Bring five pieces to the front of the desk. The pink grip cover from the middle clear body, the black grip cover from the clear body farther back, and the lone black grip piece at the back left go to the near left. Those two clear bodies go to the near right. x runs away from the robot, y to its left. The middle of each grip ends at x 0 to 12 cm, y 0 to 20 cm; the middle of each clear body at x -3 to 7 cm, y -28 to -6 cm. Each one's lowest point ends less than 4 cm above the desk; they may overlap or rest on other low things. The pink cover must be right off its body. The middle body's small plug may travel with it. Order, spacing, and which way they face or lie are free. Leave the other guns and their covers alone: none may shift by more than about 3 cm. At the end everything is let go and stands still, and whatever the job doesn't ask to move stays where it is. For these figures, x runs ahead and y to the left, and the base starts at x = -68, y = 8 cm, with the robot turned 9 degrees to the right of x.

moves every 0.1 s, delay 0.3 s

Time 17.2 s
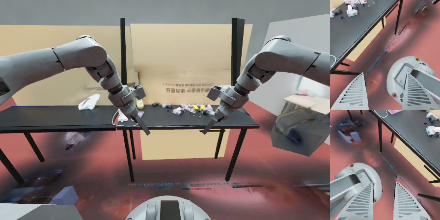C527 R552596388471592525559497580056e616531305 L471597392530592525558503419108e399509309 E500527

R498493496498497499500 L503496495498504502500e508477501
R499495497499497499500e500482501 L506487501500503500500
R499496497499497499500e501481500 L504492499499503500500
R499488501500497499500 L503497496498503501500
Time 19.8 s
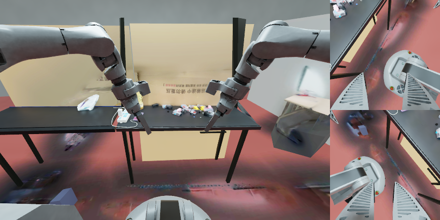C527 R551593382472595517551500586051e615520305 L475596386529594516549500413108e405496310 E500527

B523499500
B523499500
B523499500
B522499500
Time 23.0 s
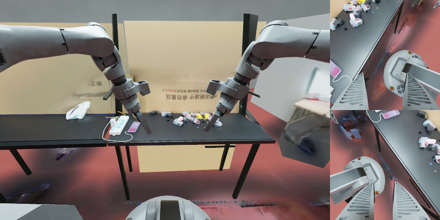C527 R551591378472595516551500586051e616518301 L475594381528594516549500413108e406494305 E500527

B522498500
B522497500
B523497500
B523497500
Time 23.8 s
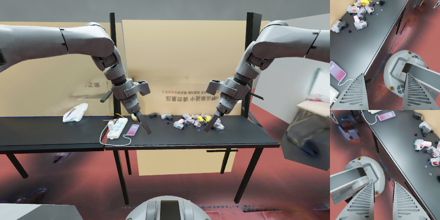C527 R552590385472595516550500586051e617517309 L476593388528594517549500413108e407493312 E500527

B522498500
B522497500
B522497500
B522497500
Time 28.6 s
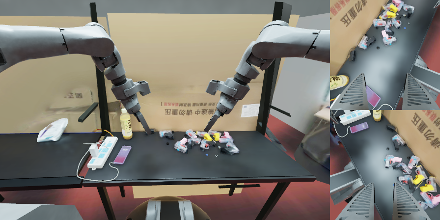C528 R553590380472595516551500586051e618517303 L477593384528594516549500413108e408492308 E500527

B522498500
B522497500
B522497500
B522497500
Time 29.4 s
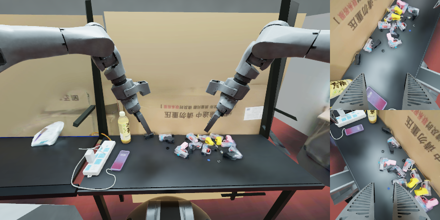C527 R551590383472595517551500586051e616517306 L475593387528594516549500413108e405493310 E500527

B523498500
B523497500
B523497500
B517497500
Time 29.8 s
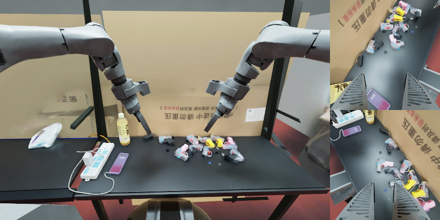C527 R553591383472595516551500586051e617518306 L477594387528594516549500413108e407494311 E500527

B512498500
B507498500
hold
hold
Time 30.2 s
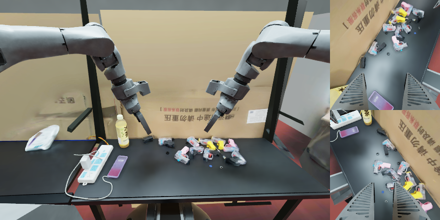C526 R553588383472595517551500586051e617515305 L477591387529594516549500413108e407491310 E500527

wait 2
L508507499500498500500
L517513499501496499500
L522522495501495498500
L525527494500495498500e506510508
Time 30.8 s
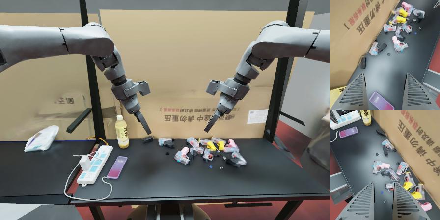C527 R551591381472595516551500586051e615518305 L476594385529594517550501413108e405494309 E500527

L524527493500495499500e509504508
L527517501503495498500
L528520499503494497500
L529524496502494497500
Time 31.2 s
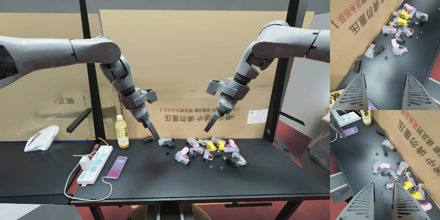C527 R551591381472595516551500586051e615518305 L485603383530593520556500417108e407499312 E500527

L518515497501497498500e507504506
L519515496500497499500e509503507
L526515500502495498500
L530522497502495497500
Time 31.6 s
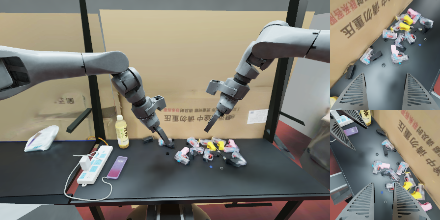C527 R551591381472595516551500586051e615518305 L496612382531592526562501422108e410504315 E500527

L518516495501497498500
L519516495500497498500
L524519497501495498500
L525522495501495498500
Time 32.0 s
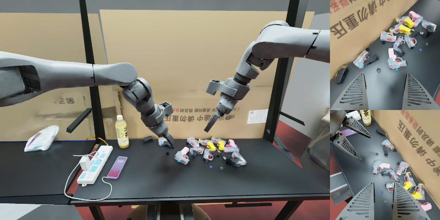C527 R551591381472595516551500586051e615518304 L504616383531590530567502426108e413507318 E500527

L519517495501496498500
L516514495500497498500
L514512496500498499500
L512511497500498499500
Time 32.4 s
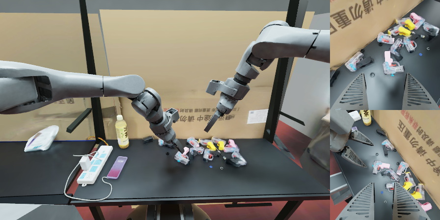C527 R551591381472595516551500586051e615518305 L513623382532588534572502430108e417513321 E500527

L509509498
L507508498500498499500
L506506499
L505506498500498500500
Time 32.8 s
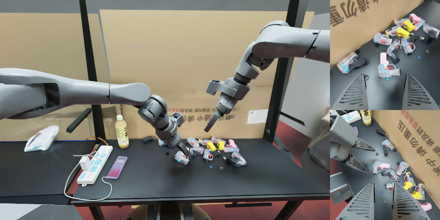C527 R551591381472595516551500586051e615518304 L518627381532588536574501432108e420516322 E500527

L505506499
L505506499
L504505499500499499500
L502504499e499507500
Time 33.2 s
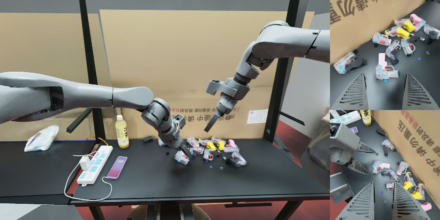C527 R551591381472595516551500586051e615518304 L520629381532587537575501434108e422518323 E500527

L500503500
hold
L498501501
L498500501
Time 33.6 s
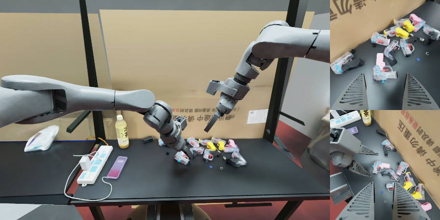C527 R551591381472595516551500586051e615518304 L522630380532587538576500435108e422520323 E500527

L498500501
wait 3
L501510502
L503519504
L506525502499499500500
L507526503
L507524502
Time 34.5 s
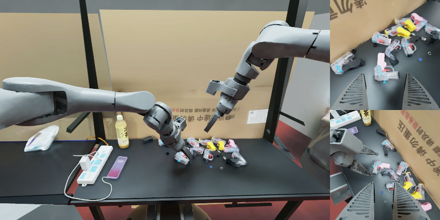C527 R551591381472595516551500586051e615518304 L522633381532587538576501435108e423522324 E500527

L506521501
L504512500
L503505499
L502502499500500499460
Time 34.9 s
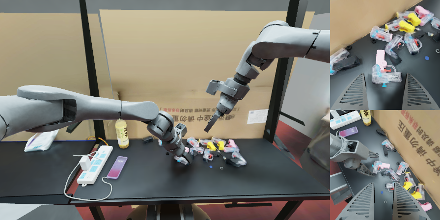C527 R551591381472595516551500586051e615518304 L523642383531587538576501435108e427527325 E500527

L502501499500500499460
L501501499500500499460
L502501499500500500460
L501501499500500500460
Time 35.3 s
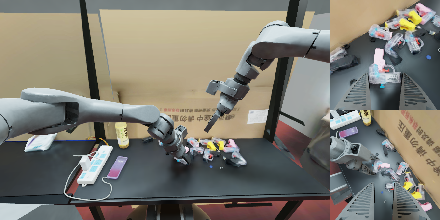C527 R551591381472595516551500586051e615518304 L524644383531587538576501436086e428528325 E500527

L500501499499500500460
L500492499
L500484499
L500472502e493491498
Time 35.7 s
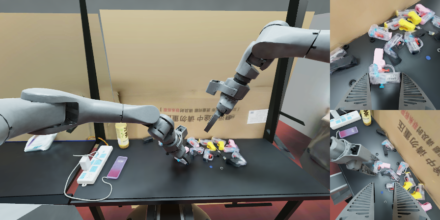C527 R551591381472595516551500586051e615518304 L524644383532587538576501435084e428528325 E500527

L500466503e492488498
L498474500
L499479501
L499487502
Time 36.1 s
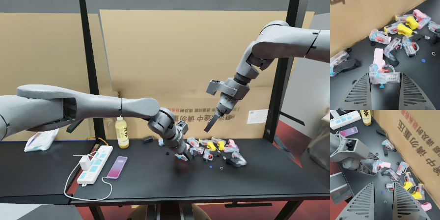C527 R551591381472595516551500586051e615518304 L524637383532587537577500436084e426525325 E500527

L500494502
L500497501
L500498501
L500498501
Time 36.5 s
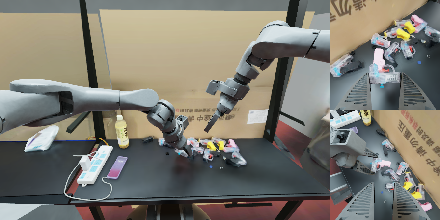C527 R551591381472595516551500586051e615518304 L524630383532587537576500436084e425522324 E500527

L500498501
L500498501
hold
hold
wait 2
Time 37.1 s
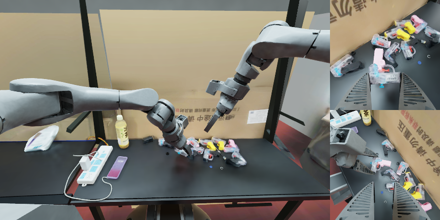C527 R551591381472595516551500586051e615518304 L524630383531587538576500436084e425522324 E500527

L500500495500503500490
L500500489500507500490
L500501483501512500490
L499502478500516500490
R498507496500496502500e506495493 L498502474500518500490
R496514492501493504500e511499487 L497502474500518500490
R493517490503489507500 L497502473499518500490
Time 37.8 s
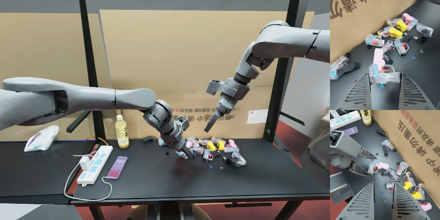C527 R551591381472595516551500586051e616518304 L525630377537587534567500426084e422521323 E500527

R493527484502487508500 L497502474500517500490
R497522486500491505500 L497501484500511501490
R497522486500491505500 L498501484500510501490
R494528484501487507500 L499501480500514500490e493501496
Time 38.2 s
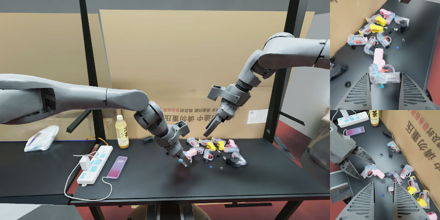C527 R549598378464592515540501592051e620520299 L524630366544587523546500411084e417519321 E500527

R495525484500490506500 L499501483500512500490e493502497
R496526485500490506500 L498508483499511500490
R495530483501487508500 L499513479499513500490
R497526485500490506500 L501509485500510499490
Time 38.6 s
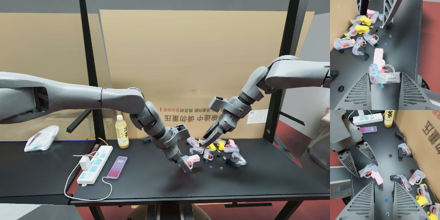C527 R547607373455589510525502597051e624526292 L524630359547587515529501404084e415518320 E500527

R498524485500491505500 L502512494500504499490
R496524486501490506500 L501518498
R497523486500491505500 L501520497
R498518488500493503500 L501515498
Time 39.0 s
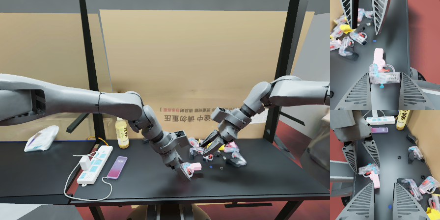C527 R545616368446584504510502599051e626531289 L523634353549587508515500401084e414519319 E500527

R498515490500494503500 L501510499
R498513491500495503500 L501508500
R499512492500496502500 L501507500
R499510493499496501500 L501506500
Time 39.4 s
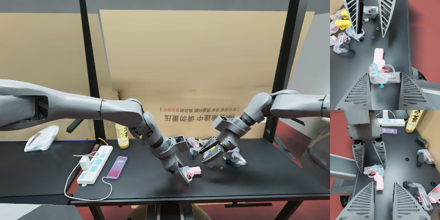C527 R544623364440580499499501600051e625535288 L523640352549587507515500401084e415522320 E500527

R499509494499497501500 L501505500
R499509494500497501500 L501505501
R500509494500497501500 L501505501
R499508494500497501500 L501505500
